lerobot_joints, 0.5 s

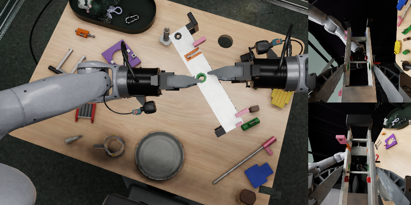R joints -31 -54 -3 -56 86 42 73, 391 -15 262, -27 94 -18, 33 -8 -94, 77. L joints 69 -45 -26 -79 77 -17 55, 371 16 256, 28 -94 18, 34 -8 -94, 68. Camera 93 23 937, 27 9 -96, 33 -95 0
{"right_j1.pos": -30.5, "right_j2.pos": -54.3, "right_j3.pos": -3.2, "right_j4.pos": -56.3, "right_j5.pos": 86.2, "right_j6.pos": 42.1, "right_j7.pos": 73.5, "right_grip.pos": 99, "left_j1.pos": 68.9, "left_j2.pos": -44.8, "left_j3.pos": -26.4, "left_j4.pos": -79.1, "left_j5.pos": 77.1, "left_j6.pos": -17.0, "left_j7.pos": 55.2, "left_grip.pos": 87}

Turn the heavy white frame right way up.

{"right_j1.pos": -30.5, "right_j2.pos": -54.3, "right_j3.pos": -3.2, "right_j4.pos": -56.4, "right_j5.pos": 86.3, "right_j6.pos": 42.1, "right_j7.pos": 73.4, "right_grip.pos": 42, "left_j1.pos": 68.9, "left_j2.pos": -44.8, "left_j3.pos": -26.4, "left_j4.pos": -79.1, "left_j5.pos": 77.1, "left_j6.pos": -17.0, "left_j7.pos": 55.2, "left_grip.pos": 35}
